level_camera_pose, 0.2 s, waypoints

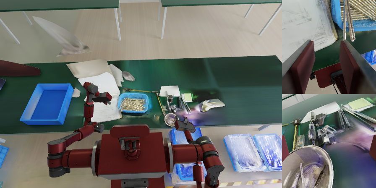R 353 1225 564, -5 37 93, 95 31 -7, 92. L -302 1126 659, 34 94 3, 94 -34 -11, 28. Camera 1320, -1 83 56, 100 1 0
R588806391495537593595531493092 L424781415534594503594466489028

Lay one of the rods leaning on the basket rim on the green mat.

L434780416537591483592461491015
